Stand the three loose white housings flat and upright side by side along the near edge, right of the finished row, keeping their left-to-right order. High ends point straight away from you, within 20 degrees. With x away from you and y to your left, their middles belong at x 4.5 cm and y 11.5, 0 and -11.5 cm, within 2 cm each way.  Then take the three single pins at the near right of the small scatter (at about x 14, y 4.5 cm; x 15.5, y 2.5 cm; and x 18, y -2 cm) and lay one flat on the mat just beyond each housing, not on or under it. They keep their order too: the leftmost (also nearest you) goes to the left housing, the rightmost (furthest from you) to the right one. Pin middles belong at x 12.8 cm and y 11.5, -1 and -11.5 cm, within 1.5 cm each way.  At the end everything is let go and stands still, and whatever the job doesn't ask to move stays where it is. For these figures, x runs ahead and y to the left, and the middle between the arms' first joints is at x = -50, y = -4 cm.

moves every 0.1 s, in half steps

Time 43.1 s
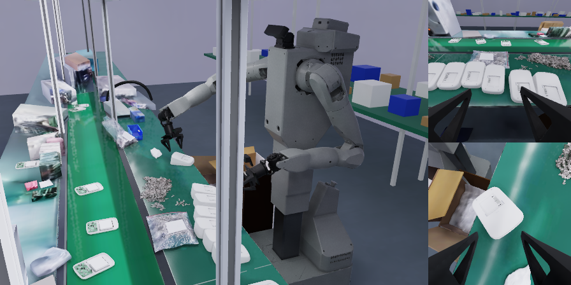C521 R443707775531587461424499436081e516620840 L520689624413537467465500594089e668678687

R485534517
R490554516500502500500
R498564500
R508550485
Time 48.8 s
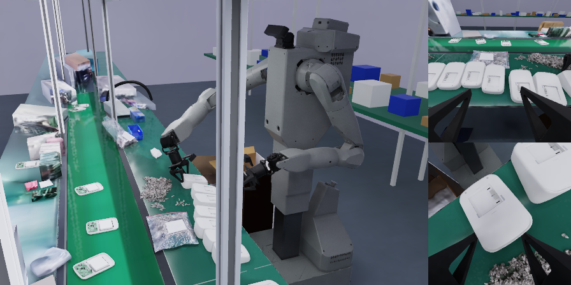C521 R462716695539591488474499403082e499636788 L520689624413537467465500594089e668678687

R462458511501502502500
R473456508
R500454502502514500500
R513452499502524500500
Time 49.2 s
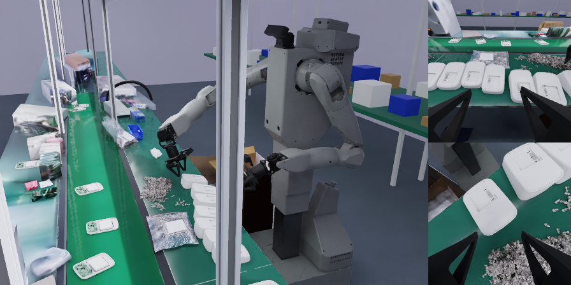C521 R460706692537592486469498405082e497633788 L520689624413537467465500594089e668678687

R530458495502530500491
R544468490502534500491
R534484494500520498500e503492530
R543498492502520499479e506500524
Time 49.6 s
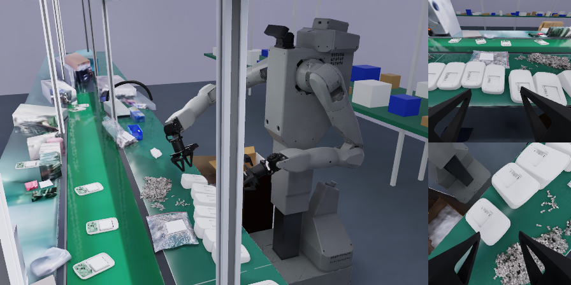C521 R467700689534591478451498413067e498632795 L520689624413537467465500594089e668678687

R549500486504530501479
R543492484502524500490
R549504486500522498481
R554510481502532500480
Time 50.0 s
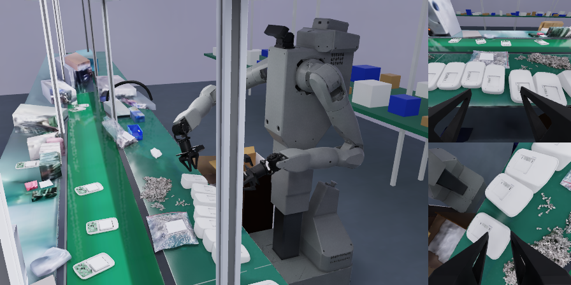C521 R475699683528592472435497424034e500634798 L520689624413537467465500594089e668678687

R550508488502524499490
R555510485501522496482
R555512479500532498481
R547510485500524498490
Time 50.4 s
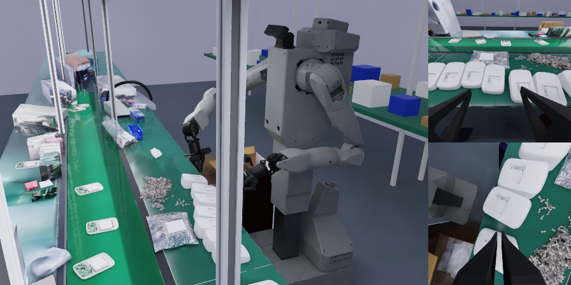C521 R485700678523591467421497438008e503639799 L520689624413537467465500594089e668678687

R560516484501522496500
R557518479502530499500
R551516484502524499500
R561518480501522496500e538550495
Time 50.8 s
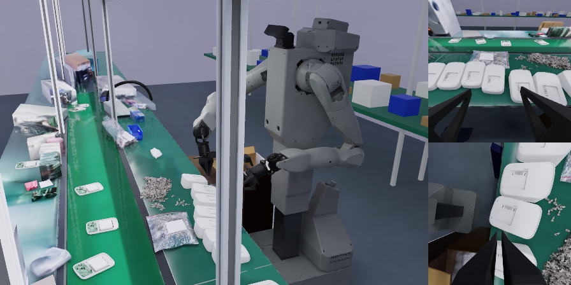C521 R494703675517592464411498454008e509646800 L520689624413537467465500594089e668678687

R560516474500530498500
R557518479500524498500
R562524483501516496500
R544520488500518498500
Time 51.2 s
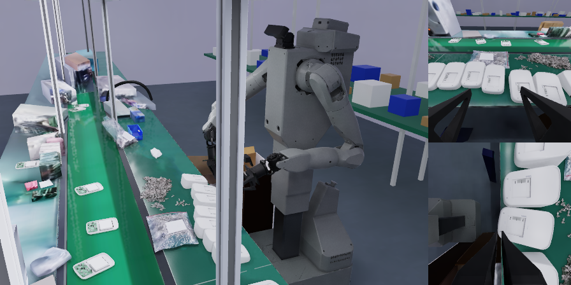C521 R504706670511591461405498469008e514653798 L520689624413537467465500594089e668678687

R525508492500512498500
R516502496504512501500e411394494
R491490494503518505500e420404490
R495494495503518505500e437422488
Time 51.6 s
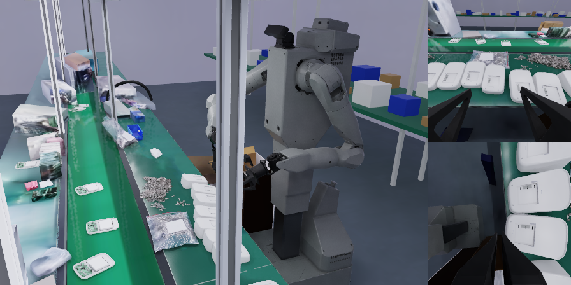C521 R509707667510591460403500476008e507645796 L520689624413537467465500594089e668678687

R502498500503512503500e457444489
R500502502
R492506500
R493514502
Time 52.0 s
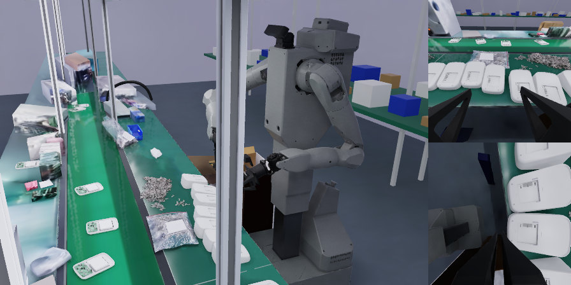C521 R510708667508591460402500479008e502639795 L520689624413537467465500594089e668678687

R495518505e490486498
R497520505e488484497
R495510503
R489496495
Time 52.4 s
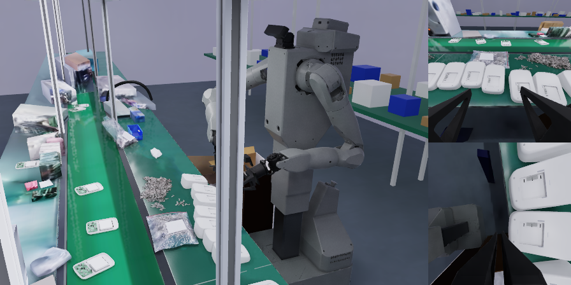C521 R510712668508592461402500479008e501637795 L520689624413537467465500594089e668678687

R492496498
R496498501
R496498501
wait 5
R499518498
R497534495500502500500
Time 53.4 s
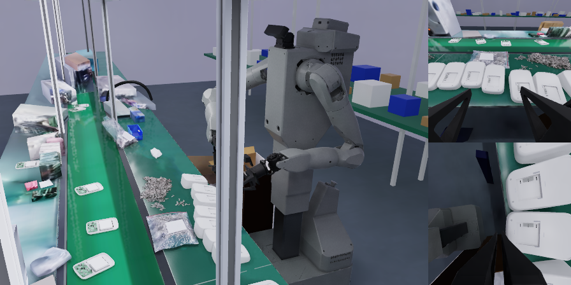C521 R508712667507592460402499480008e501637794 L520689624413537467465500594089e668678687

R498542493
R510546494
R509536498
R504524499
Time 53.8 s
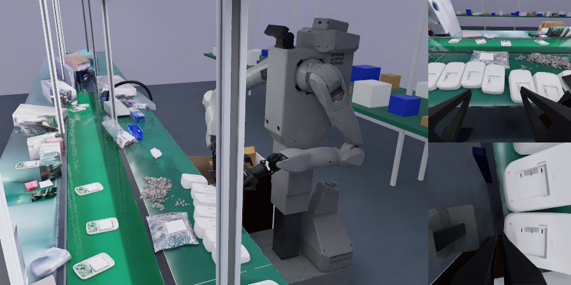C521 R507719666506592460402499481008e502640793 L520689624413537467465500594089e668678687

R496514501
R492510500
R489508503
R484506506
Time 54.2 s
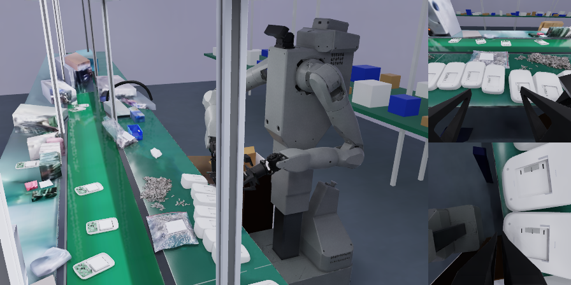C521 R506720667508591460402500480008e502639792 L520689624413537467465500594089e668678687

R480502507
R486502507
R488502505
R490504506
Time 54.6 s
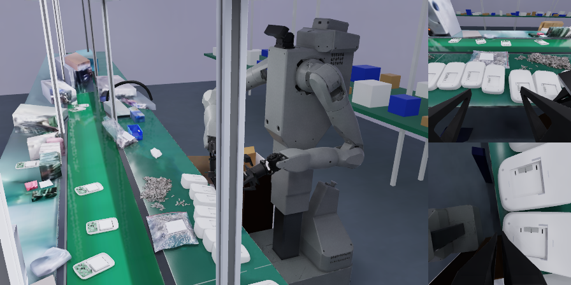C521 R505720666508591460402500480008e501639792 L520689624413537467465500594089e668678687

R484504506
R483504508
R485506509e506506510
R490506508e506508508
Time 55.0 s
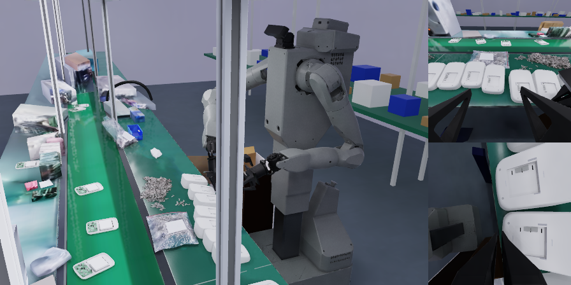C521 R502719666508591459402499479008e501638792 L520689624413537467465500594089e668678687

R496506507
R502508509
R502508509
R500508506
R500506506
R500506506
R501506504
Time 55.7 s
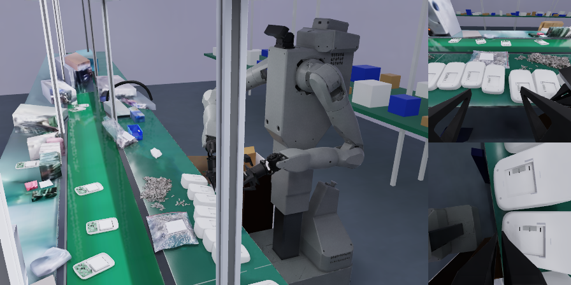C521 R502719667508591459402499480008e501639793 L520689624413537467465500594089e668678687

R501504504
hold
R499494496
R500492492
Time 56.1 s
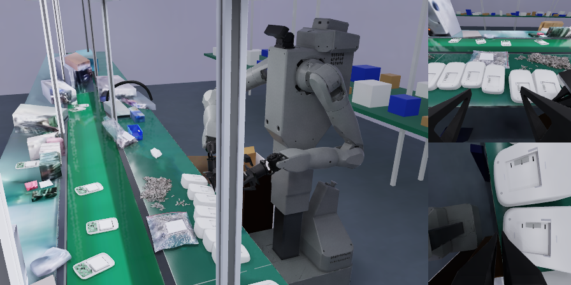C521 R502721668508592461402500480008e502639793 L520689624413537467465500594089e668678687

R500494494
R503468495
R503444497
R495446495
R487466493
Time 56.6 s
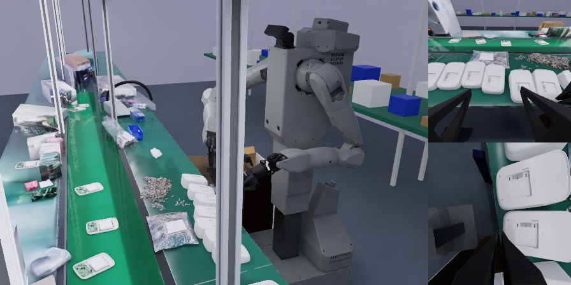C521 R502713667507591460402498479008e500636793 L520689624413537467465500594089e668678687

R461468484504496501500
R435454471510490502500
R413450460509490506511
R418444442502490509511
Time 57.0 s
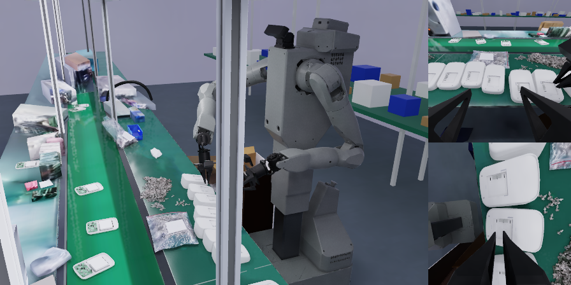C521 R489707664508594466403499475016e495628787 L520689624413537467465500594089e668678687

R432462452503490505507
R463486474506492501500
R459492473505492503506e494492459
R449490466506490501506e496494451
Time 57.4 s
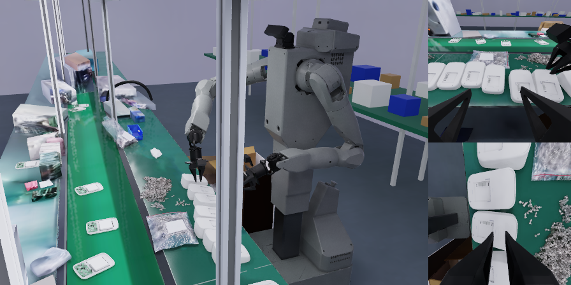C521 R479704659508595470405499469023e491622778 L520689624413537467465500594089e668678687

R439492462504492501500
R461492467
R466492473501496502500
R472502481504494501500
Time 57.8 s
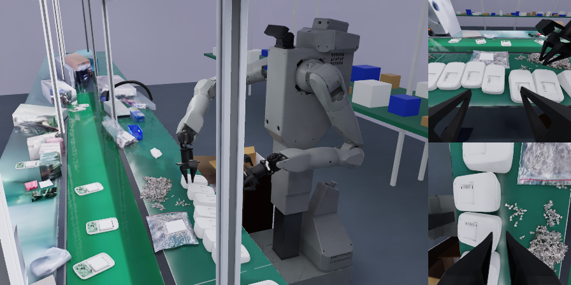C521 R470703654509596472406499466025e490620770 L520689624413537467465500594089e668678687

R474506481503494503500e508518467
R478500480501496502500e512524476
R487504484
R498516493503496497500
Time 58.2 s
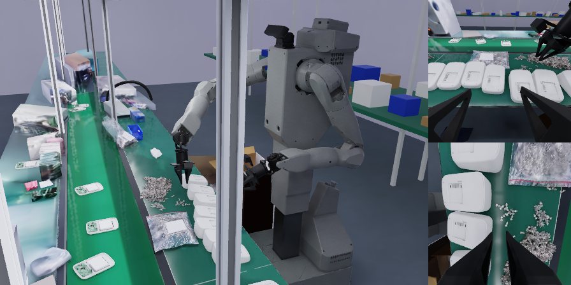C521 R465703651508596474407498464025e491622765 L520689624413537467465500594089e668678687

R496510493
R492502490502496500500e509516482
R493500488e510518484
R495504488
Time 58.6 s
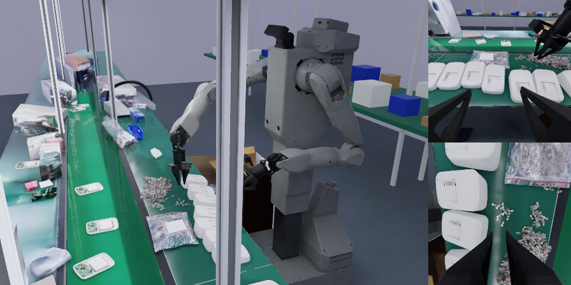C521 R462703650507597475408497462025e492624763 L520689624413537467465500594089e668678687

R503510495
R507506498
R507502498
R507502496
R507502498
R507502498
R507502498
R504502499
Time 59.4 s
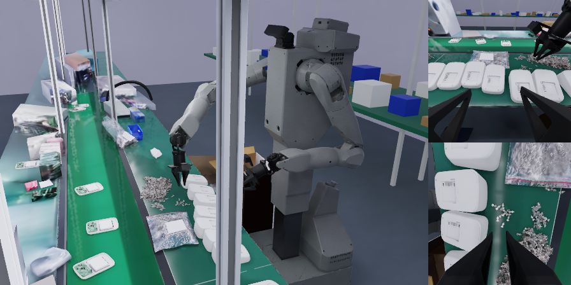C521 R462704649508597475408498462025e493624762 L520689624413537467465500594089e668678687

hold
hold
hold
R504516499502498499500
R507532498
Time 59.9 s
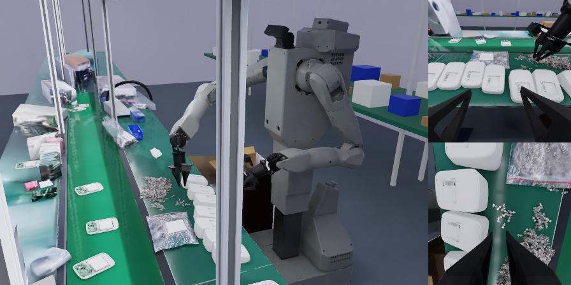C521 R463705649509597476408499461025e493625761 L520689624413537467465500594089e668678687

R507544498
R508542500e518538492
R504534501e517536496
R504528501
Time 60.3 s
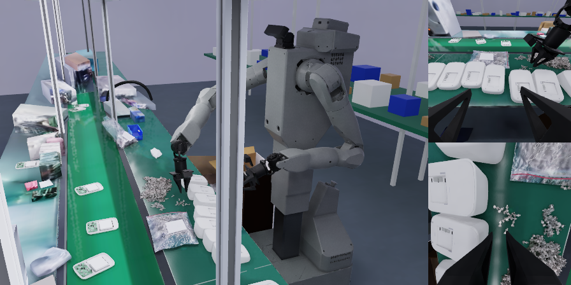C521 R464713649509597476408499461025e496630759 L520689624413537467465500594089e668678687

R501524502
R498516500
R498512500
R498514500
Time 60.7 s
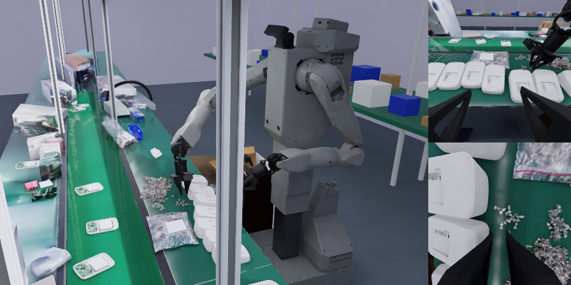C521 R465716649510597476408500461025e497632759 L520689624413537467465500594089e668678687

R498516500e511520497
R498514500e511520497
R502510500
hold
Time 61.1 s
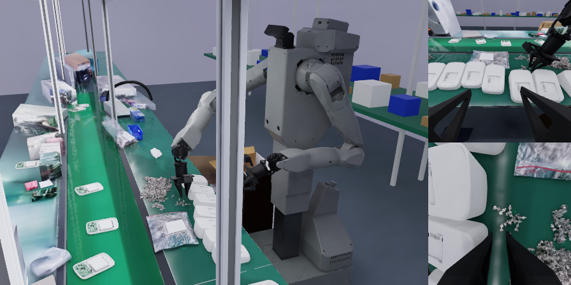C521 R465719650509597477408499461025e498635758 L520689624413537467465500594089e668678687

hold
R496498499
hold
R499504496
R500510494
R498514491
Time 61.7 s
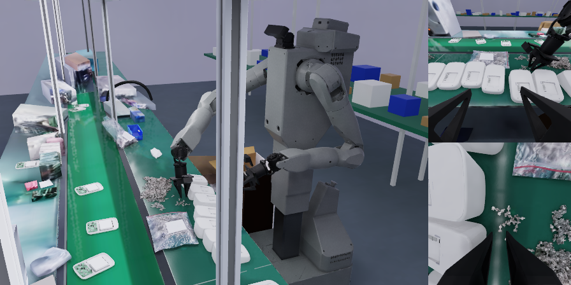C521 R464719649509597476408499461025e499635757 L520689624413537467465500594089e668678687

R501512494498500501500
R500510498
R499512504
R500512502
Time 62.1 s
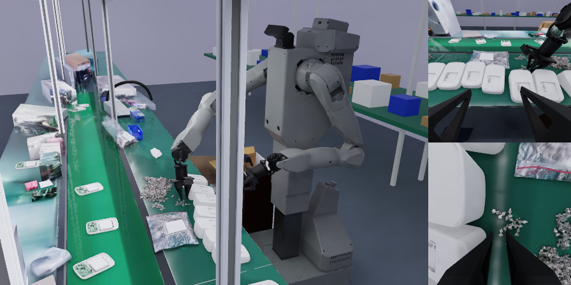C521 R465721648509597476408499460025e500636757 L520689624413537467465500594089e668678687

R498512501
R498512501
R500510500
R500510500
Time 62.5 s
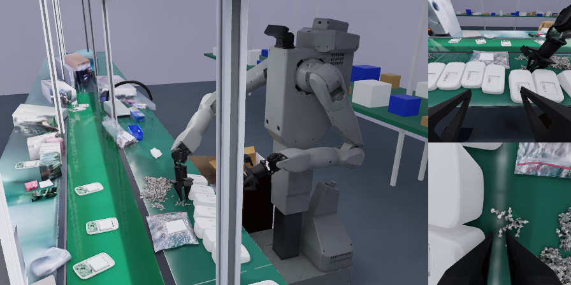C521 R464723648509597476408499461025e500637756 L520689624413537467465500594089e668678687

R500512500
R500500500
R500500500500500500500
hold
hold
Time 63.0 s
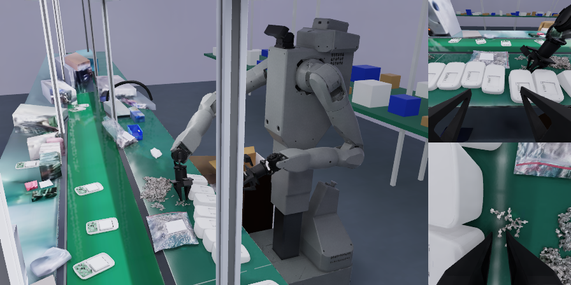C521 R464723648510596476408499461025e500637756 L520689624413537467465500594089e668678687

R500502500500500500480
R500502500500500500480
R500502500500500500492
hold
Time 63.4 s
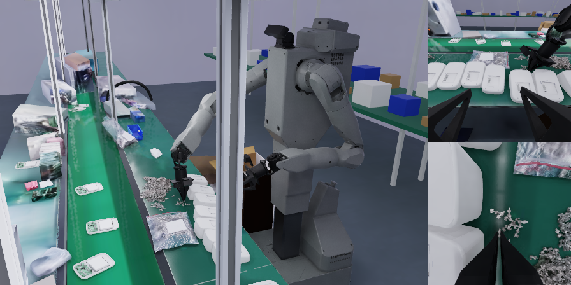C521 R464723648509596475408499461004e500636756 L520689624413537467465500594089e668678687

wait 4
R494486499
R486470497
R488474497
R488480497
R492490498
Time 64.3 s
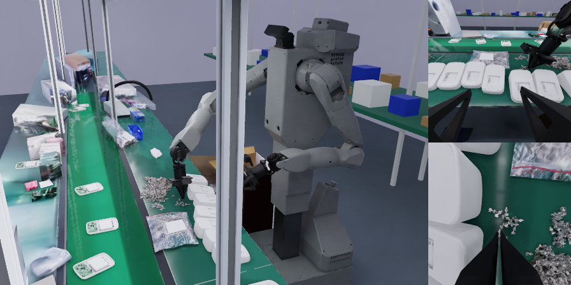C521 R463720648510597476408499460004e499635756 L520689624413537467465500594089e668678687

R494492499
R496494501
R496494499
R496496499
R498496500
R498496501
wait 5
R499494496500500500496
R498490491
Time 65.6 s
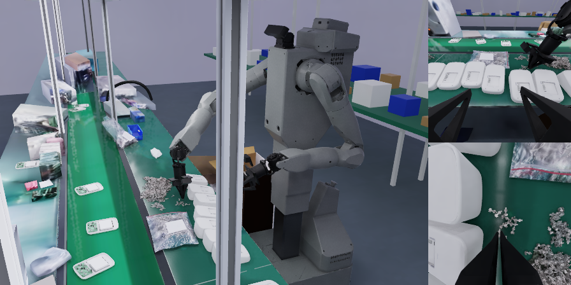C521 R463719648510597476408499460004e499635755 L520689624413537467465500594089e668678687

R505484472500500498500
R513480456501500496506
R532484438501498494500
R543490435501498494500
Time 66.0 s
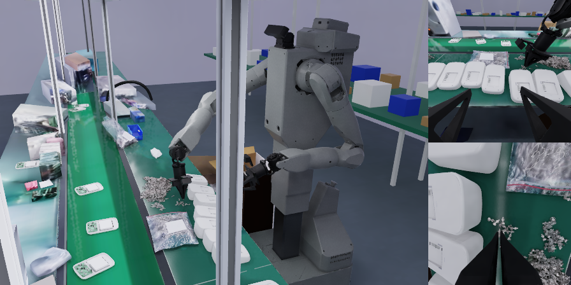C521 R465717640512597477408502461004e500634748 L520689624413537467465500594089e668678687

R543496443501498494500
R536500455
R516502477
R513506489502500499500
